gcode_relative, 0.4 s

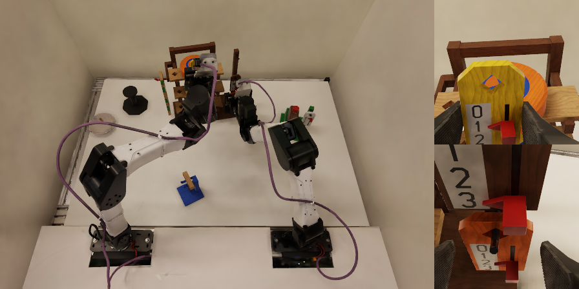R 567 -88 97, 96 21 -18, 21 -98 0, 60. L 448 49 378, 97 17 16, 18 -98 -7, 40. Camera -166 -8 964, 50 -1 -86, 0 -100 1

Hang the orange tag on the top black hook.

T1 G91 G1 X0.0 Y0.4 Z0.3 A0.0 B-0.5 C-0.1 S54.9
T2 G91 G1 X0.0 Y0.0 Z0.0 A0.0 B0.0 C0.0 S38.2
